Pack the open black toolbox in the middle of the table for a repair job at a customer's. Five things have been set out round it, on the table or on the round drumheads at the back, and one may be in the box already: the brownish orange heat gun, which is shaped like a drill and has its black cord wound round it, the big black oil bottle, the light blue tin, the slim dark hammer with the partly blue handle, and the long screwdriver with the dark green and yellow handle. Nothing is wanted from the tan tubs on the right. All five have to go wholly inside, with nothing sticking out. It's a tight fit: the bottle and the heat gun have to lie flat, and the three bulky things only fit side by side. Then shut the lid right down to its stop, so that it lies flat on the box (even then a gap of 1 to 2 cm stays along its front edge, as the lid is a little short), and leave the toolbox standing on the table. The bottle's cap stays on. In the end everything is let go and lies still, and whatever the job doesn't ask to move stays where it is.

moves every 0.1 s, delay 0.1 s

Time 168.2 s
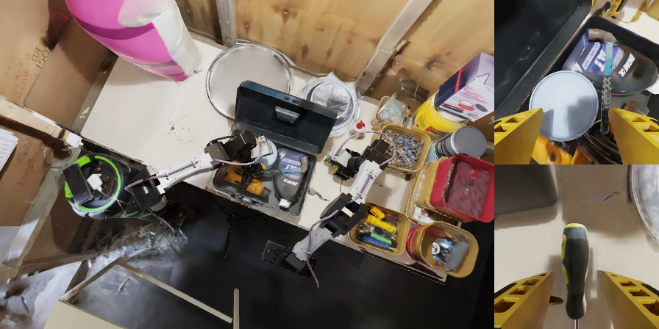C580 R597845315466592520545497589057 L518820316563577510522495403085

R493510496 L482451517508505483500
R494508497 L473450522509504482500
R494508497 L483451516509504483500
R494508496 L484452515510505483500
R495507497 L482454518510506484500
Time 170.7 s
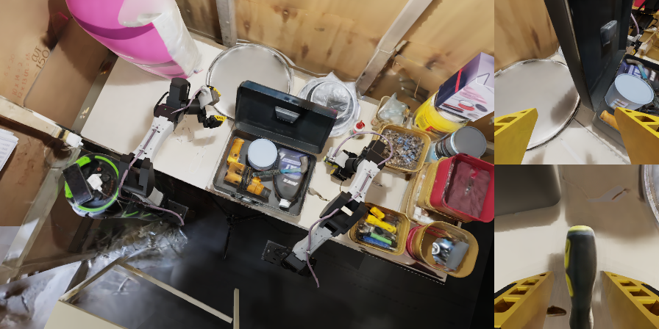C580 R595848314465592518545500589057 L483807360588545516523491403093

L500463517514503493500
L500463517513503493500
L500463517513503493500
L501463513513503493500
L502463510513503494500
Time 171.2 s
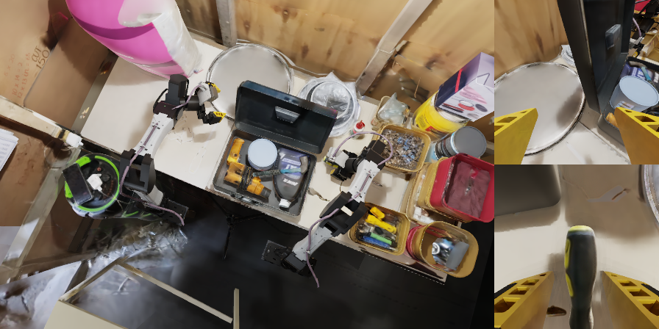C580 R595848314465592518545500589057 L483806363589543517523492403093

L502463509513503494500
L501463509513502495500
L501463509513502495500
L501469506510502496500
L500479502507502497500
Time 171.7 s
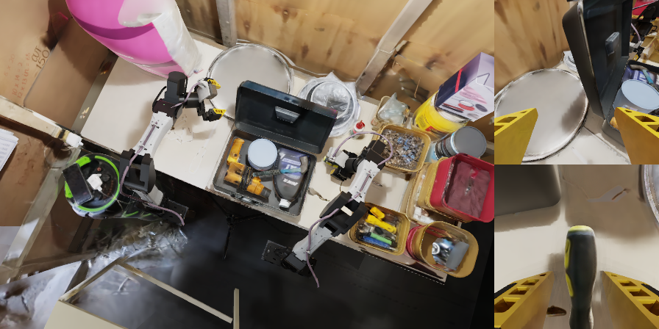C580 R595848314465592518545500589057 L483802366590539519522497402093

L500486500505501498500
L500491499503500499500
L499493499
L499493498
L499494499
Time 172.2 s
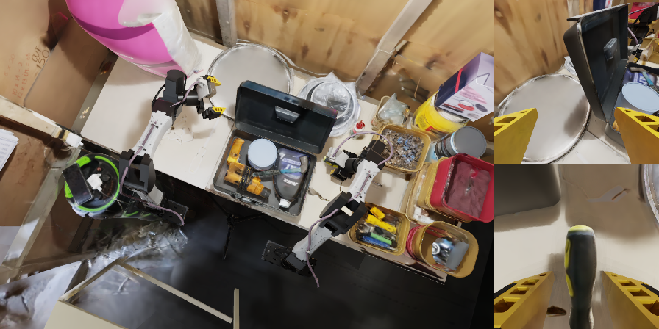C580 R595848314465592518545500589057 L483799366591536519520500402093

L499496499
hold
hold
hold
hold
R500499500501500500460
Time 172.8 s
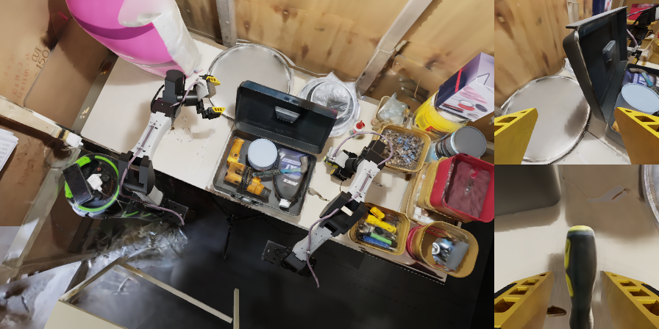C580 R595848314465592518545500589057 L483797366591536519520502402093

R500499500501500500460
R500499500500500500463
R500499499500500500469
R500499500500500500469
R500499500500500500469
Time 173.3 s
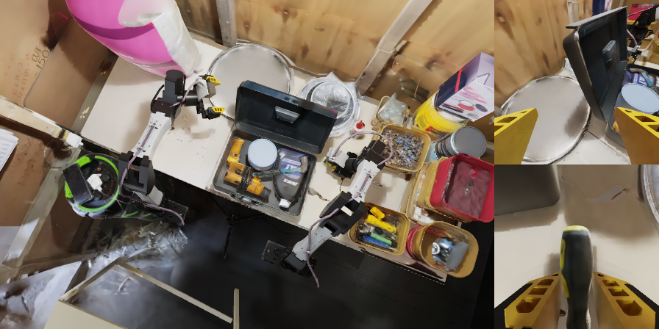C580 R595848314465592518545500589031 L483797366591536520520502402093

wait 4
R505485502502503498490
R509472505504506496490
R511454503504509496490
R513436502505512495490
R515424500505514494490
R513421497504515495490
R509434490501519496490
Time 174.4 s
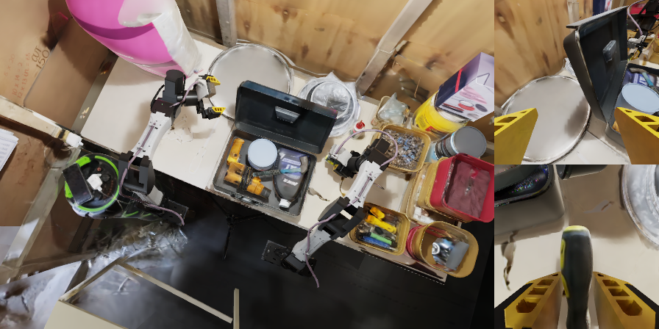C580 R594834313466592519553502585031 L483797366591536520520502402093

R506449487499522497490
R504461487498526497490
R503468487497528497490
R501475486497530497490
R502479488497530496490
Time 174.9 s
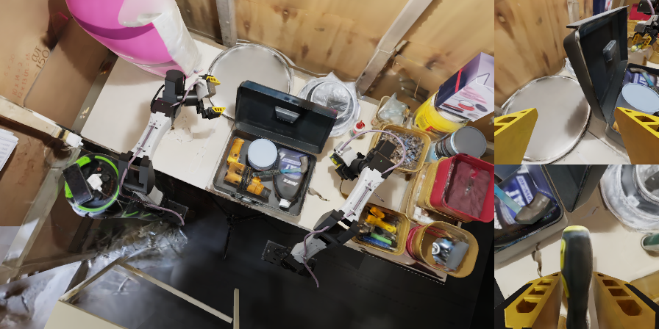C580 R593819309472593524573504568031 L483797366591536520521502402093

R501481488497531496490
R499481490497530495490
R496483491497530495490
R495483492497530495490
R494485491498530496490
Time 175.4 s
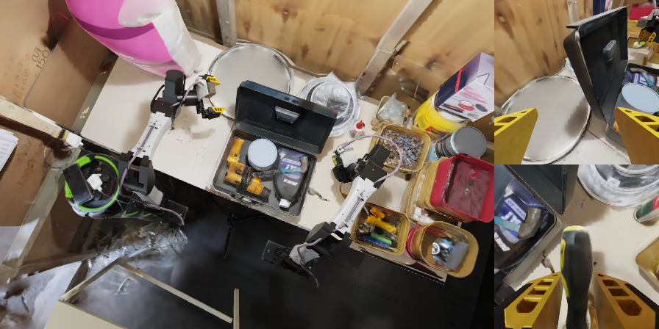C580 R592815305484595528592504539031 L483797366591536520521502402093

R495486491499531496490
R494487492499531496490
R494487492499531497490
R493488493500531497490
R493489494501531496490
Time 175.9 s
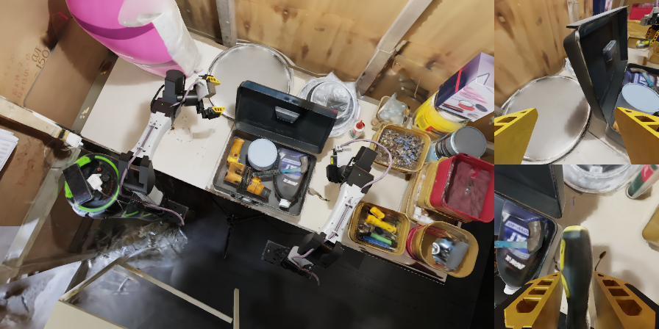C580 R586813302495596528600503506031 L483797366591536520521502402093

R493490494501532496490
R493490494501532496490
R493491494501532496490
R492491494502533495490
R491491494502533495490
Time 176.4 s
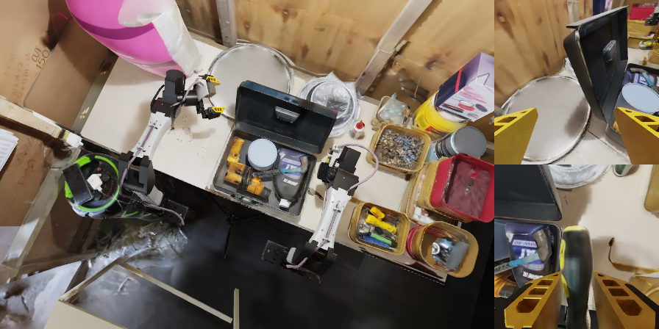C580 R579812300505597526596502473031 L483797366591536520521502402093

R491491493503533495490
R491492493503533495490
R490493493503533495490
R488493493503534496490
R487494490503534496490
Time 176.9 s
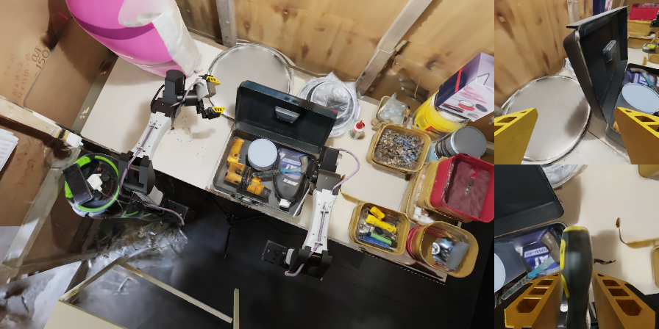C580 R570812299514597521582501443031 L483797366591536520521502402093

R486495490504534496490
R486496490504534495490
R486497491504534495490
R487498493504534495490
R491500495503534494490
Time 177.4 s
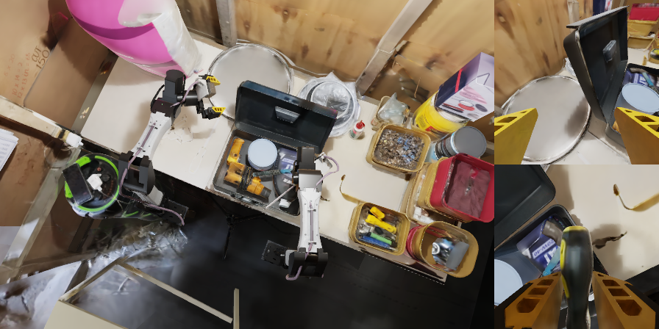C580 R558814295520597514558500418031 L483797366591536520521502402093

R494502497502534494490
R495503499502534493490
R495501503503533493490
R494497505505532492490
R494496506506531492490
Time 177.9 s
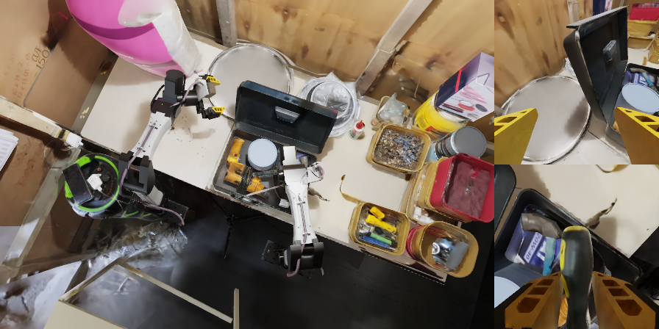C580 R550818290525597500524494403031 L483797366591536520521502402093

R498494507506524493490
R500494508505521493490
R501494507505518493490
R500496507504516493490
R500496506504514494490
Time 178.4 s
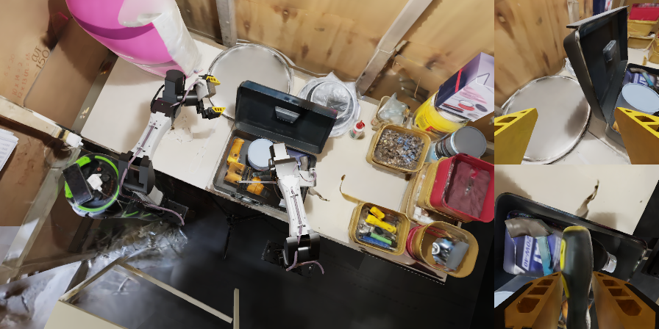C580 R546820289527596492497493400031 L483797366591536520521502402093

R502494508504510494490
R502494506503509494490
R501494505502509494490
R501495504502509494490
R502495507503506495490
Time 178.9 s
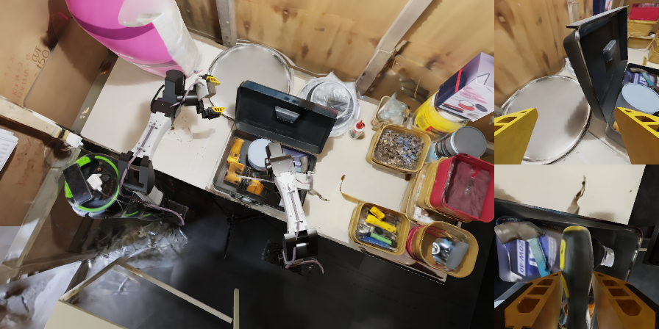C580 R544821287528595487484491402031 L483797366591536520521502402093

R504494508504504496490
R504493509503502496490
R504493509503501496490
R505493508503500496490
R505493508503500496490
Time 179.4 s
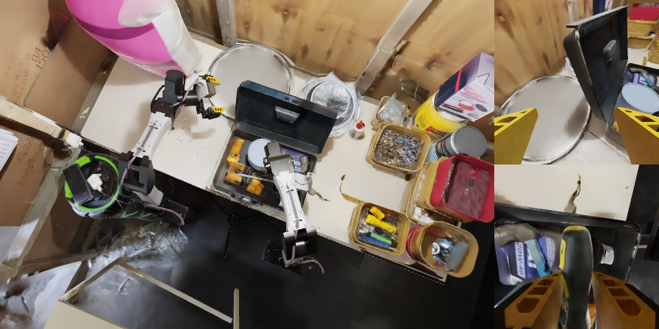C580 R543821287528595486480492402031 L483797366591536520521502402093

R505494507503500496490
R505496505502500497490
R504498502
R502499501
hold
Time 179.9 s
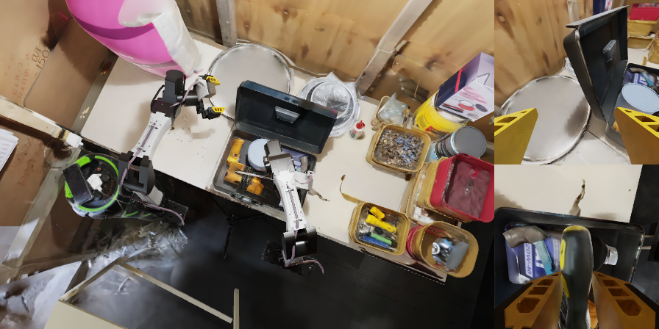C580 R544819289530595489479495402031 L483797366591536520521502402093

hold
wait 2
R501508496497500499490
R502516492495499499490
R502524493495499499490
R502529494496499499490
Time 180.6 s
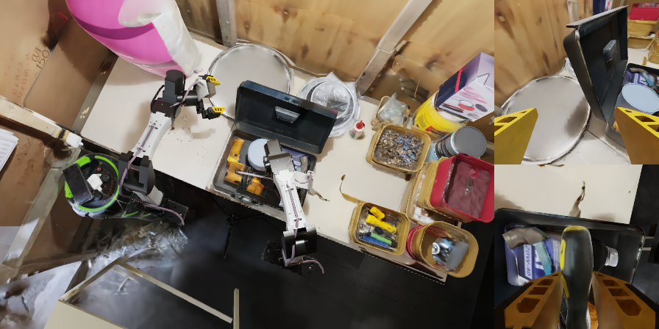C580 R545821289531594487479494402031 L483797366591536520521502402093

R502526495497499500490
R502522495
R502519495
R502518495498499500490
R502515494
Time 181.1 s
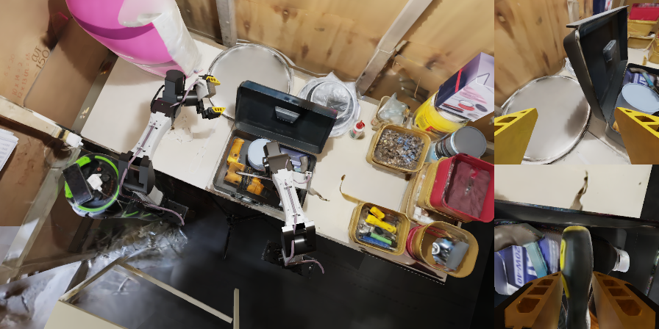C580 R544828290531594488479494402031 L483797366591536520521502402093

R502514494
R502514495
R501516496498499500490
R502514495
R501513495
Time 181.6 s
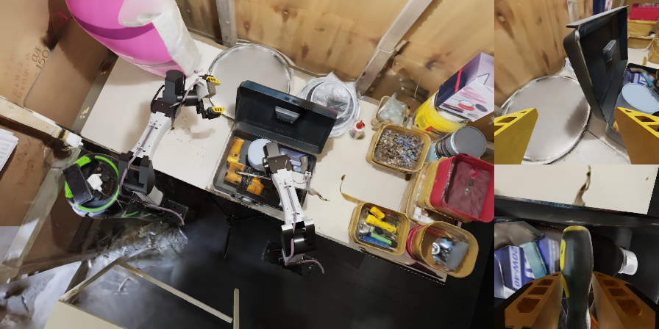C580 R545830291532594489479496402031 L483797366591536520521502402094

R500514495498499501490
R499513494
R499513493497499502490
R499513492497499502514
R499513492497499502510
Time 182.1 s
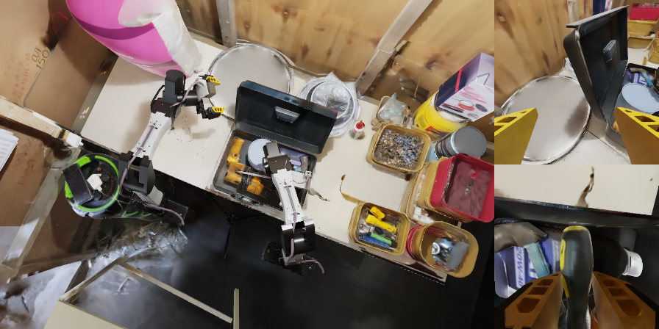C580 R545830291533594491480498402031 L483797366591536520521502402094

R499513492496499502508
R499506492496500502500
R498503496
R499503497
R500502498
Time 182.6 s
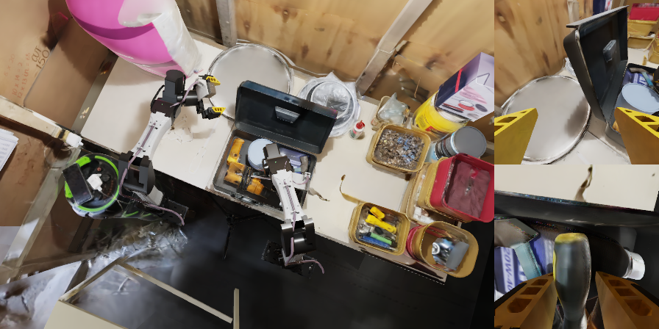C580 R545833290532594489480495402041 L483797366591536520521502402094

hold
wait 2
R500497501
R499494502
R498490504
R497487507
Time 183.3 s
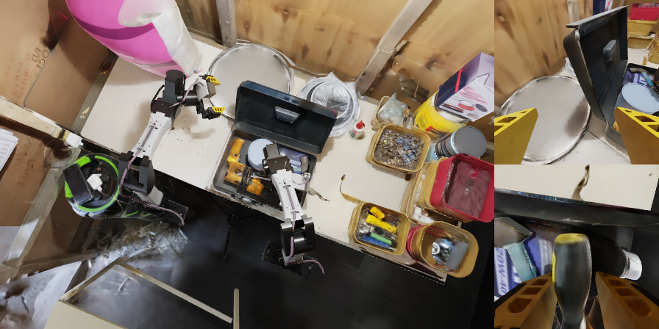C580 R544834289531594487480493402041 L483797366591536520521502402094

R497488509504500500500
R497490509504500500500
R498491508504500500460
R498491508504500500460
R498491508504500500468
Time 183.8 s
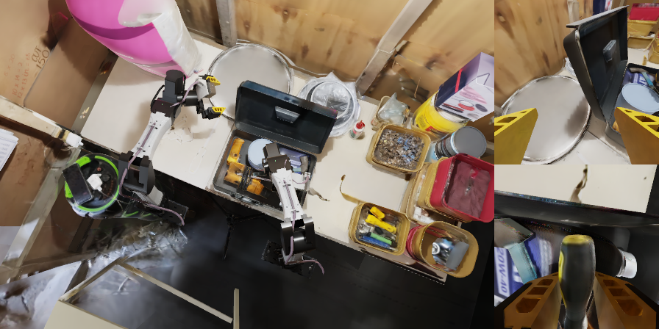C580 R544833289531594485480492402032 L483797366591536520521502402094

R498492508504500500468
R498493507503500500468
R499494504
R499496502
R499498501
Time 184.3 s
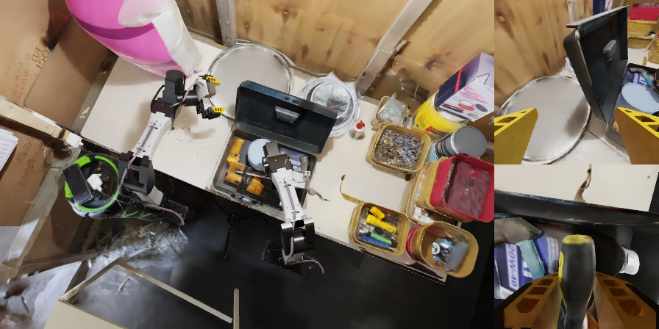C580 R544831291531594488480494402032 L483797366591536520521502402094

hold
hold
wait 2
R492500500501499501490
R484501499501498503490
R479502498500498504490
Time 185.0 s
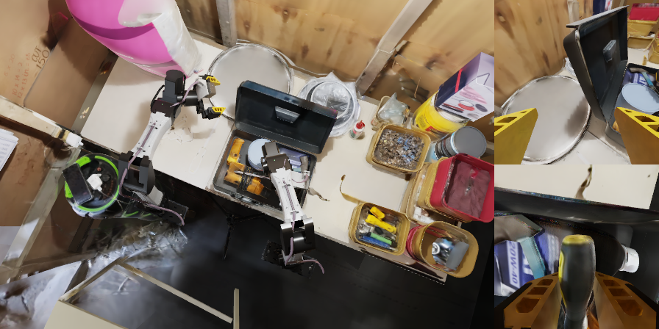C580 R543831291531594489481494402032 L483797366591536520521502402094

R478503498500499505490
R482502498500500505490
R485505498499500505490
R488507498499500504490
R489508498499500504490
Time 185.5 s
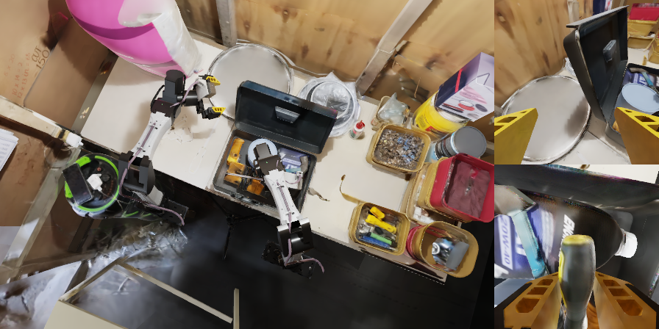C580 R536831290528595490484494401032 L483797366591536520521502402094

R491510499499500503490
R493512499
R494514499
R496513498499501502490
R497511498
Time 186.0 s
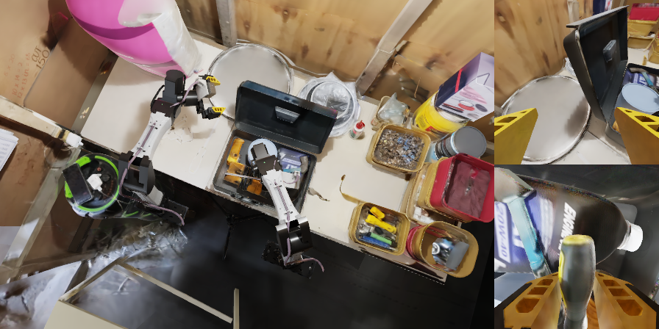C580 R534832291527596491485495401032 L483797366591536520521502402094

R498510495498501501514
R499510494497500501508
R499510494497500501507
R499510494497500501500
R499510494497500501500
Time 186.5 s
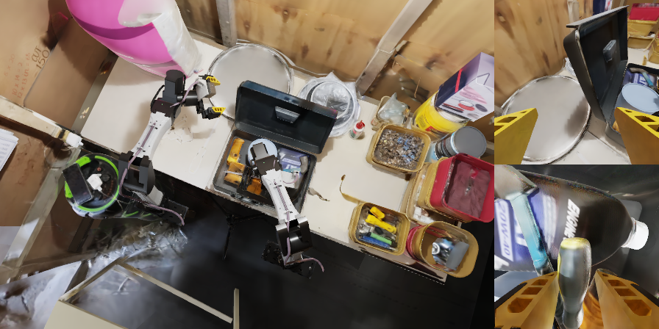C580 R533832292526596493485496401040 L483797366591536520521502402094

R499510493497500501500
R500508493497500501500
R500506495
R499503497
R500502499
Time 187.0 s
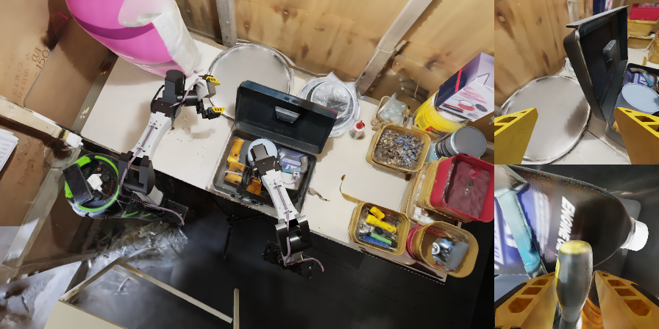C580 R533834290525596491484495401040 L483797366591536520521502402094

hold
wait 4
R498491507503500501500
R496481514506500502500
R496466514506500502500
R498453513505500501500
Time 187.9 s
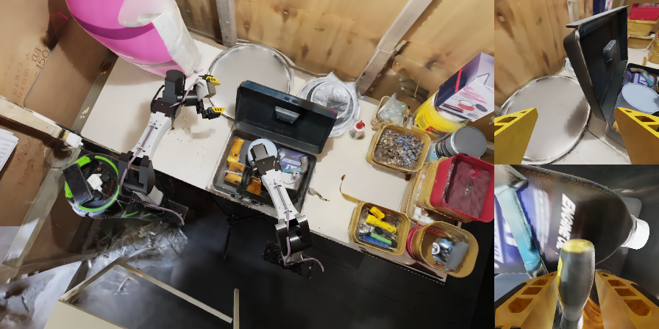C580 R532833291525597491484495401040 L483797366591536520521502402094

R499457510504500501500
R506460504503497500500
R514461495501493499500
R514466495501493499500
R518467496504487500500 L500501499
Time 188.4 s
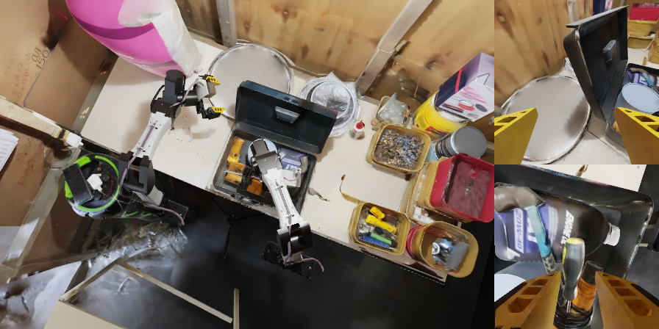C580 R533821290526596487488490401040 L483797366591536520521502402094

R522468494505481499500 L500502499498500501500
R528470491505476499500 L511504500
R532476489503474498500 L522504501497500501500
R533481490503473497500 L533502504
R532483491503472497500 L542502506499500500500
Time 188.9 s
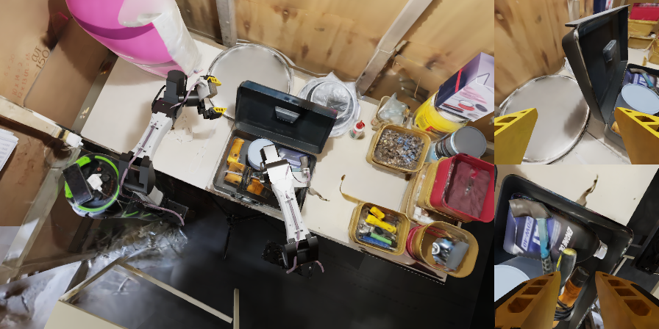C580 R541814286526597495510492401040 L485797365591537519521501402094

R532482491503471497500 L542502510
R532481491504471497500 L539503510499498501500
R531482491504470496500 L537503509499497501500
R530483490503470496500 L537501509
R529483490503470496500 L536501508
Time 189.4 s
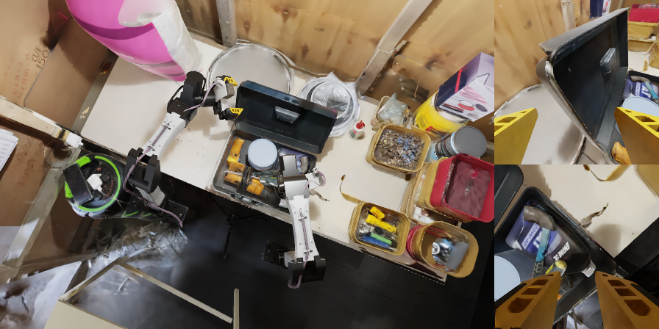C580 R552810283525597507541496409040 L500796365591536518519502402094

R528484490503470497500 L534501508500498500500
R526484490503469497500 L524502509
R524484490503469498500 L515504509
R523484491503468498500 L509504509
R522485492504468498500 L509504508
